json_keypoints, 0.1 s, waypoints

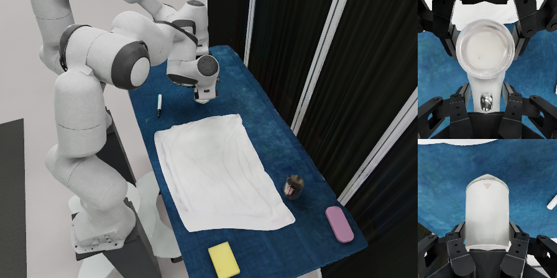R 481 171 146, 13 59 -80, -98 20 -1, 59. L 493 231 133, -2 -14 -99, -98 20 -1, 47. Camera 160 -769 1055, 21 57 -79, 94 -35 0
{"right": {"points": [464.5, 101.0, 242.5, 519.4, 163.1, 147.0, 441.6, 179.3, 146.0]}, "left": {"points": [495.6, 247.5, 252.3, 460.0, 237.6, 133.3, 525.6, 224.0, 133.7]}}

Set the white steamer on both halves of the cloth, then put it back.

{"right": {"points": [467.2, 92.4, 280.3, 497.1, 152.8, 179.1, 458.0, 158.9, 178.9]}, "left": {"points": [490.4, 240.1, 279.3, 473.3, 216.1, 162.2, 499.8, 212.1, 162.2]}}
